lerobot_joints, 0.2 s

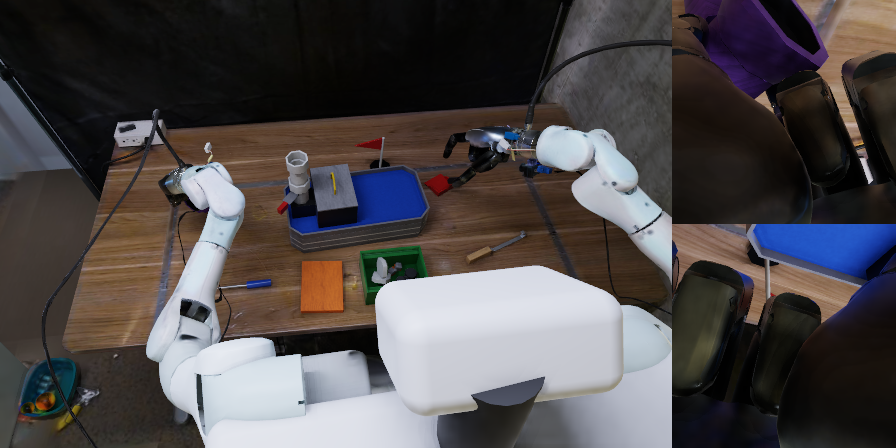R joints -53 -67 4 -128 -4 -24 41, 523 -207 266, 3 62 -78, -100 5 0, 72, tips 27 -117 247, 29 -205 248, 32 -137 143, 51 -142 133, 63 -144 118. L joints 29 32 27 -89 64 55 -52, 658 403 99, 11 -8 -99, 51 86 -1, 37, tips -43 143 236, -44 191 236, -17 148 143, 1 155 132, 19 160 122. Camera -149 142 1039, 58 -7 -81, -12 -99 0
{"right_j1.pos": -52.7, "right_j2.pos": -67.5, "right_j3.pos": 4.2, "right_j4.pos": -128.4, "right_j5.pos": -3.8, "right_j6.pos": -23.8, "right_j7.pos": 41.5, "right_grip.pos": 77, "right_thumb_x.pos": 26.8, "right_thumb_y.pos": -116.5, "right_thumb_z.pos": 247.3, "right_index_x.pos": 29.2, "right_index_y.pos": -204.6, "right_index_z.pos": 248.1, "right_middle_x.pos": 31.6, "right_middle_y.pos": -137.2, "right_middle_z.pos": 143.4, "right_ring_x.pos": 50.8, "right_ring_y.pos": -141.5, "right_ring_z.pos": 132.6, "right_little_x.pos": 62.6, "right_little_y.pos": -143.6, "right_little_z.pos": 118.4, "left_j1.pos": 28.6, "left_j2.pos": 32.2, "left_j3.pos": 26.6, "left_j4.pos": -89.0, "left_j5.pos": 64.1, "left_j6.pos": 55.1, "left_j7.pos": -52.5, "left_grip.pos": 39, "left_thumb_x.pos": -43.4, "left_thumb_y.pos": 142.5, "left_thumb_z.pos": 235.5, "left_index_x.pos": -44.2, "left_index_y.pos": 190.8, "left_index_z.pos": 235.9, "left_middle_x.pos": -17.1, "left_middle_y.pos": 148.3, "left_middle_z.pos": 143.2, "left_ring_x.pos": 0.9, "left_ring_y.pos": 155.3, "left_ring_z.pos": 131.8, "left_little_x.pos": 18.8, "left_little_y.pos": 160.2, "left_little_z.pos": 121.8}

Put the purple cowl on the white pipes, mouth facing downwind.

{"right_j1.pos": -52.7, "right_j2.pos": -67.5, "right_j3.pos": 4.2, "right_j4.pos": -128.4, "right_j5.pos": -3.8, "right_j6.pos": -23.8, "right_j7.pos": 41.5, "right_grip.pos": 80, "right_thumb_x.pos": 26.9, "right_thumb_y.pos": -116.8, "right_thumb_z.pos": 247.3, "right_index_x.pos": 29.4, "right_index_y.pos": -204.2, "right_index_z.pos": 248.1, "right_middle_x.pos": 31.6, "right_middle_y.pos": -137.2, "right_middle_z.pos": 143.4, "right_ring_x.pos": 50.8, "right_ring_y.pos": -141.5, "right_ring_z.pos": 132.6, "right_little_x.pos": 62.5, "right_little_y.pos": -143.8, "right_little_z.pos": 118.3, "left_j1.pos": 31.5, "left_j2.pos": 37.0, "left_j3.pos": 22.6, "left_j4.pos": -100.6, "left_j5.pos": 60.8, "left_j6.pos": 51.0, "left_j7.pos": -55.4, "left_grip.pos": 0, "left_thumb_x.pos": -43.4, "left_thumb_y.pos": 142.3, "left_thumb_z.pos": 235.6, "left_index_x.pos": -44.1, "left_index_y.pos": 190.6, "left_index_z.pos": 235.9, "left_middle_x.pos": -17.1, "left_middle_y.pos": 148.3, "left_middle_z.pos": 143.2, "left_ring_x.pos": 0.9, "left_ring_y.pos": 155.3, "left_ring_z.pos": 131.8, "left_little_x.pos": 18.8, "left_little_y.pos": 160.2, "left_little_z.pos": 121.8}
